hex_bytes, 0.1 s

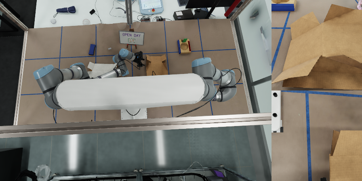R 197 1526 411, -14 97 19, 1 -19 98, 0. L 71 1567 658, 64 77 1, 2 0 -100, 60. Camera 1645, -1 98 22, 100 1 0

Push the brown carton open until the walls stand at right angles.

7FC7FE8017F7801804FFE7FC7FF7FC8008008004F9
